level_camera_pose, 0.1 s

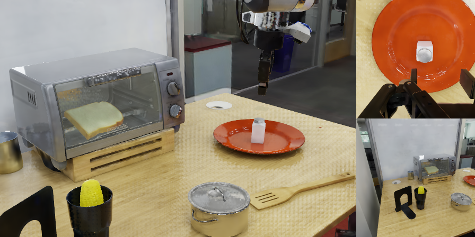R 232 355 1214, -4 100 2, -25 1 -97, 62. Camera 519, 0 34 94, 100 0 0
R558589553496600502475501403062

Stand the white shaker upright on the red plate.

R559590552500600500472500404062
